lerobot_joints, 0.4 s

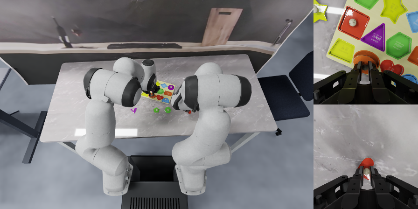R joints 1 8 -4 -159 2 166 80, 380 -243 26, 0 0 -100, -77 63 0, 12. L joints -30 24 7 -127 -7 150 -68, 508 18 36, -1 -1 -100, 11 -99 1, 12. Camera -198 -43 1121, 49 2 -87, -1 -100 -2
{"right_j1.pos": 0.7, "right_j2.pos": 7.8, "right_j3.pos": -3.6, "right_j4.pos": -158.8, "right_j5.pos": 1.8, "right_j6.pos": 166.4, "right_j7.pos": 80.1, "right_grip.pos": 14, "left_j1.pos": -29.6, "left_j2.pos": 24.1, "left_j3.pos": 7.2, "left_j4.pos": -127.1, "left_j5.pos": -7.2, "left_j6.pos": 150.4, "left_j7.pos": -67.9, "left_grip.pos": 14}

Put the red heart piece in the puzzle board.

{"right_j1.pos": 0.7, "right_j2.pos": 7.8, "right_j3.pos": -3.6, "right_j4.pos": -158.8, "right_j5.pos": 1.8, "right_j6.pos": 166.4, "right_j7.pos": 80.1, "right_grip.pos": 0, "left_j1.pos": -30.1, "left_j2.pos": 24.9, "left_j3.pos": 7.8, "left_j4.pos": -126.2, "left_j5.pos": -6.6, "left_j6.pos": 150.5, "left_j7.pos": -68.8, "left_grip.pos": 0}
